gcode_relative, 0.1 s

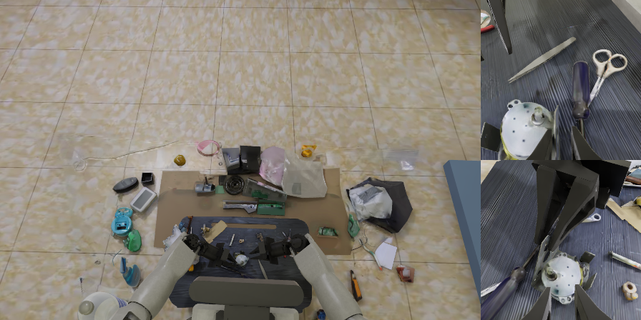R 414 -22 87, -12 86 -50, 98 18 6, 17. L 387 55 50, -26 -82 -51, -95 32 -3, 14. Camera 60 -2 1487, 49 3 -87, 4 -100 -1

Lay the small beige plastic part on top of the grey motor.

T1 G91 G1 X0.0 Y-8.8 Z12.0 A0.2 B0.1 C0.3 S16.9
T2 G91 G1 X-0.5 Y0.8 Z-1.1 A0.0 B0.0 C0.0 S14.6
